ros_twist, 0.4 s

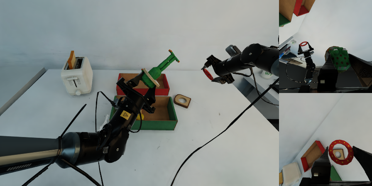R 496 -323 200, 67 5 -74, -54 -66 -53, 70. L 327 0 278, 87 -45 20, 20 70 69, 52. Camera 15 32 512, 73 -2 -68, -1 -100 2

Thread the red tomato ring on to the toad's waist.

right_twist: {linear: {x: -0.161, y: 0.191, z: 0.159}, angular: {x: 0.79, y: -0.10, z: 0.21}}
right_gripper: {position: 0.059}
left_twist: {linear: {x: 0.000, y: 0.000, z: 0.000}, angular: {x: 0.00, y: 0.00, z: 0.00}}
left_gripper: {position: 0.012}
